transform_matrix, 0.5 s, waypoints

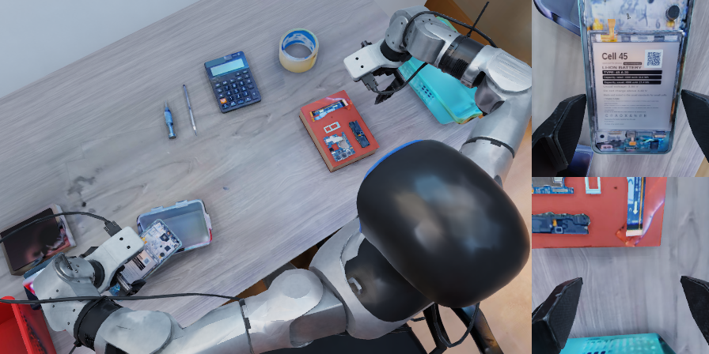R 291 -249 97, 3 21 -98, 99 -14 0, 82. L 227 364 71, 3 -26 -97, -98 -21 3, 74. Camera 47 167 791, 26 -16 -95, -54 -84 0
right matrix: 0.138 0.990 0.027 0.291 0.968 -0.141 0.210 -0.249 0.211 -0.003 -0.977 0.097; gripper: 0.082
left matrix: 0.210 -0.977 0.027 0.227 -0.944 -0.210 -0.255 0.364 0.255 0.028 -0.967 0.071; gripper: 0.074

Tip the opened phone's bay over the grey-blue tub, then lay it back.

right matrix: 0.142 0.990 0.026 0.292 0.967 -0.144 0.209 -0.249 0.210 -0.005 -0.978 0.097
left matrix: 0.209 -0.977 0.044 0.230 -0.944 -0.214 -0.252 0.365 0.255 0.012 -0.967 0.073; gripper: 0.056
